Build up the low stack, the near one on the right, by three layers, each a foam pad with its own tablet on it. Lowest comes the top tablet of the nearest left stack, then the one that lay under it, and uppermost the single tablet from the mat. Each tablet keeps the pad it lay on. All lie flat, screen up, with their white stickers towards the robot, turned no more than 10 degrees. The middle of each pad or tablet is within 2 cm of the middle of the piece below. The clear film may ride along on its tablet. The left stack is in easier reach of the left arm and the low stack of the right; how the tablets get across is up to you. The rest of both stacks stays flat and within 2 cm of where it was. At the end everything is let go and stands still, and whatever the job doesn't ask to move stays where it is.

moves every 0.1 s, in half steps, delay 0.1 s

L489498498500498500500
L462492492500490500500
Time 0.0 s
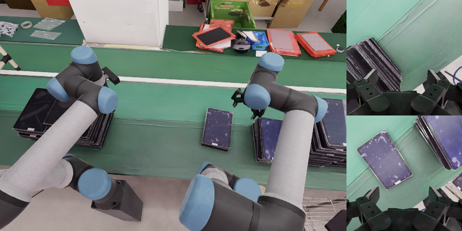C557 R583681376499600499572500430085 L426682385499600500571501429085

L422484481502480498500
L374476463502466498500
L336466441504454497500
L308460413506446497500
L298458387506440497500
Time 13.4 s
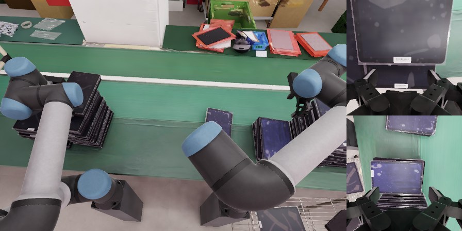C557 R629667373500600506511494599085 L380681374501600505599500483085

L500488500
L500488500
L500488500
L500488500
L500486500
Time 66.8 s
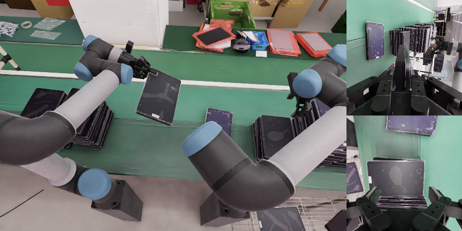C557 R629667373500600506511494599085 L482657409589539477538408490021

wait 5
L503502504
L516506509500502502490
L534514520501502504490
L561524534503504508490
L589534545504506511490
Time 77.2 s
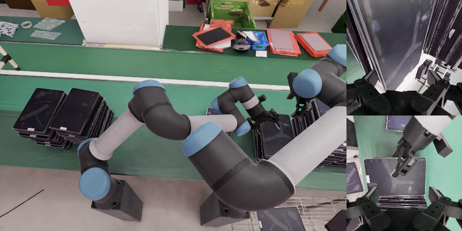C557 R629667373500600506511494599085 L624708365560553440561421491085

L508506497
L508506497
L508506497
L508504497
L508504497
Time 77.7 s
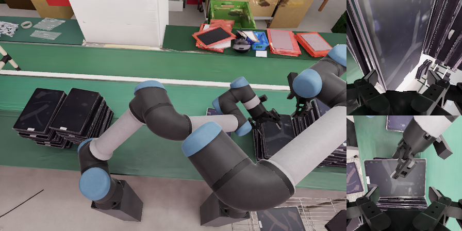C557 R629667373500600506511494599085 L625708365560553440561421491085

L508504497
L508504497
L506506497
L504506497
L502506498
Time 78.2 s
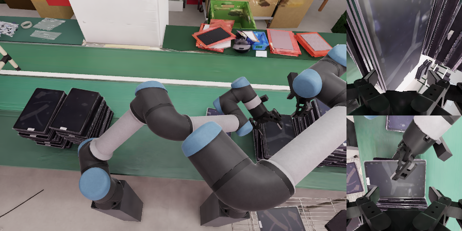C557 R629667373500600506511494599085 L626708365560554440561421491085

L502506498
L500504498
L500504498
L500504498
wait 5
L495504507
L477516522503502504500
L451532547506504509500
L418552575507508515500
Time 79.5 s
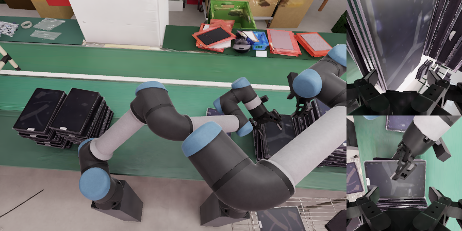C557 R629667373500600506511494599085 L625710366559555440562422490085

L381564600509510519500
L344574616510514523500
L310580622508518525500
L279580620504522526500
L321558590501518520500
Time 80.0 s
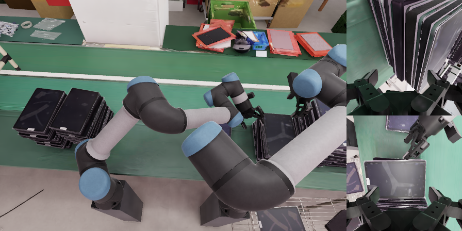C557 R629667373500600506511494599085 L604722381548564439570431482085

L307552578497520519500
L298544565493520517500
L280538556489522516500
L277530547486522515500
L289520535484522511500
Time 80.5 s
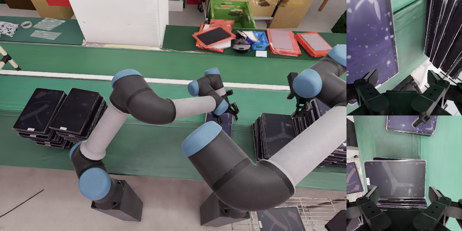C557 R629667373500600506511494599085 L574731392534566433575438476085

L319510521485518507500
L362502514489514504500
L410496508492508501500
L446494505496504501500
L472492503
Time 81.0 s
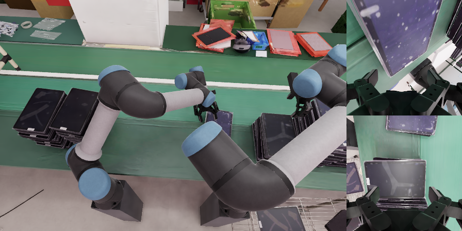C557 R629667373500600506511494599085 L553733394526563426575439474085

L484492503
L492492503
L494492503
L496492503
L498494502
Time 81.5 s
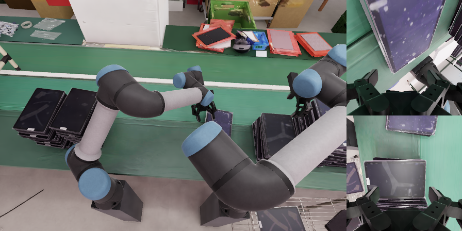C557 R629667373500600506511494599085 L550732395525562426575439474085

hold
hold
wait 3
R501508504
R499530516
R494564534500502500500
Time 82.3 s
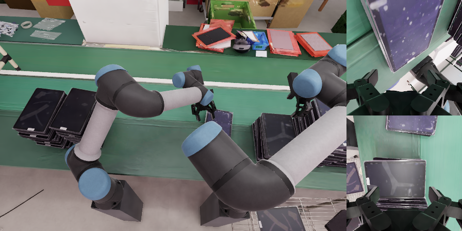C557 R629667374500600506511494599085 L550732395526562426575439474085

R487606553500506500500
R474646570500508500500
R455682579500510500500
R433712581500512500500
R409730575500512502500
